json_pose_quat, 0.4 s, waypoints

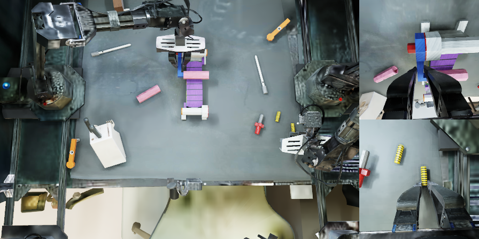R -156 -358 18, 51 -1 -86, 1 -100 1, 10. L 77 32 72, -25 1 -97, -3 -100 0, 11. Camera -291 28 1039, 18 1 -98, -1 -100 -1
{"right": {"position": [-0.156, -0.358, 0.018], "rotation": [0.005, 0.964, 0.006, 0.265], "gripper": 0.010}, "left": {"position": [0.077, 0.032, 0.072], "rotation": [0.002, -0.992, 0.014, 0.127], "gripper": 0.011}}

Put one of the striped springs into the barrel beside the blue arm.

{"right": {"position": [-0.132, -0.336, 0.051], "rotation": [-0.025, 0.960, 0.106, 0.256], "gripper": 0.000}, "left": {"position": [0.076, 0.032, 0.072], "rotation": [0.000, -0.992, 0.015, 0.127], "gripper": 0.000}}
